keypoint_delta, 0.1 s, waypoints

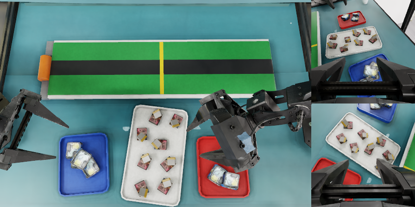R 87 547 78, -66 73 -19, -43 -16 89, 50. L -203 531 78, 86 42 -27, -32 5 -95, 60. Camera 685, 0 96 28, 100 0 0

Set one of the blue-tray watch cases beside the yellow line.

R464517497536508478515518478 L504522495475519483492522486
